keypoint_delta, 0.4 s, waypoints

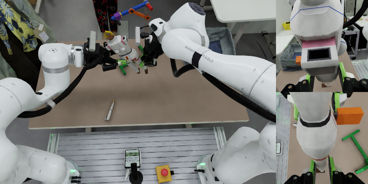R 11 792 555, -54 84 -3, -5 1 100, 28. L -66 743 548, 99 10 3, 3 1 -100, 48. Camera 1093, -1 89 45, 100 1 0

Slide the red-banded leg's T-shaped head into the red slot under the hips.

R500500501500500496500500508 L500501500498499540500500460
